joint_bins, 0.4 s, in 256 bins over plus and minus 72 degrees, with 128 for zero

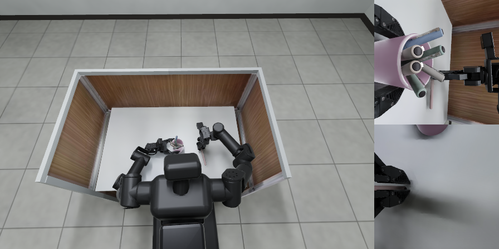R joints -43 -32 52 -78 -134 69 -78, 387 -149 32, -7 7 -100, 21 -98 -8, 13. L joints -11 25 -29 -71 10 -13 -58, 403 26 38, 16 -94 -31, -99 -17 0, 88. Camera -116 -19 1400, 46 -1 -89, -2 -100 0

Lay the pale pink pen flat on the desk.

125 128 134 131 132 126 135 0 128 128 128 128 128 128 128 188
